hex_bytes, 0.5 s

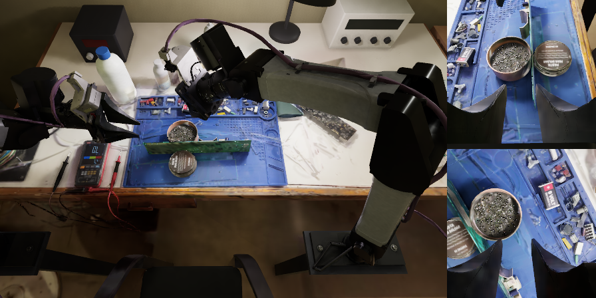R -68 500 399, -63 70 34, 46 -2 89, 32. L -221 512 346, 97 22 6, 4 9 -99, 33. Camera 628, 1 87 49, 100 -1 0

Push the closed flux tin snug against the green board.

8017FE7FF8008008009E07FA7FF8017FE8027FC9E8
